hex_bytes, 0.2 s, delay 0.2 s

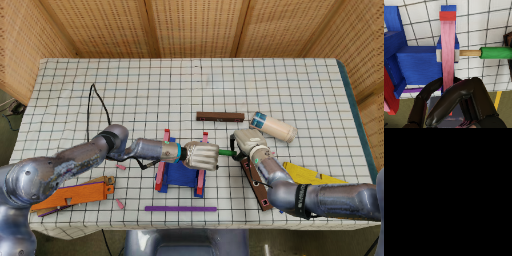R 133 737 205, -59 78 -23, -6 24 97, 17, tips -20 101 105, -40 119 133, -40 85 90, -52 87 72, -66 87 59. L 28 732 171, -4 98 -17, 99 2 -13, 15, tips 14 98 105, 39 114 134, 33 85 81, 45 87 64, 61 89 53. Camera 850, -1 93 38, 100 1 0

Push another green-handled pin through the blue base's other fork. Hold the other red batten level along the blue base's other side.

800800800800800800FFF8008008008008008008008008008008008008008008007FD7FE805800800800FFF800800800800800800800800800800800800800800800
